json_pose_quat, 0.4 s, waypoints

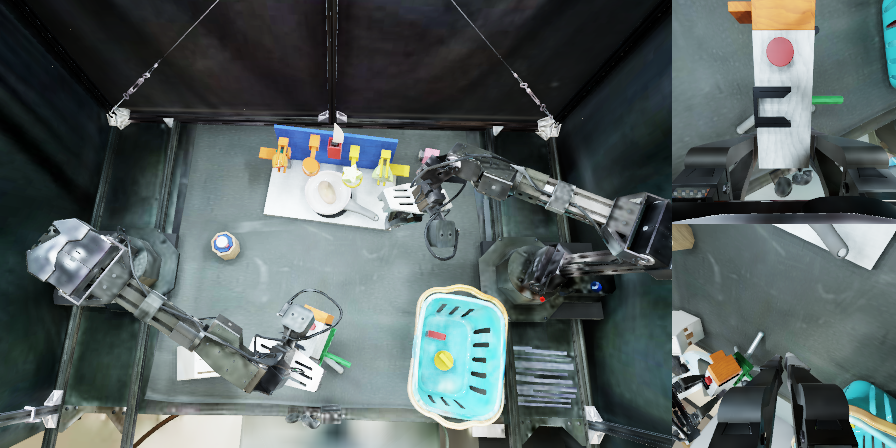R 70 -129 213, -30 40 -87, 19 -86 -47, 0. L -202 43 132, 12 -30 -95, -37 -90 24, 40. Camera -192 -20 1043, 30 0 -95, 3 -100 1
{"right": {"position": [0.070, -0.129, 0.213], "rotation": [0.226, -0.957, -0.131, 0.125], "gripper": 0.000}, "left": {"position": [-0.202, 0.043, 0.132], "rotation": [0.139, 0.970, -0.179, 0.087], "gripper": 0.040}}

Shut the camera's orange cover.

{"right": {"rotation": [0.225, -0.957, -0.130, 0.124]}, "left": {"position": [-0.207, 0.047, 0.127], "rotation": [0.142, 0.970, -0.180, 0.085], "gripper": 0.000}}
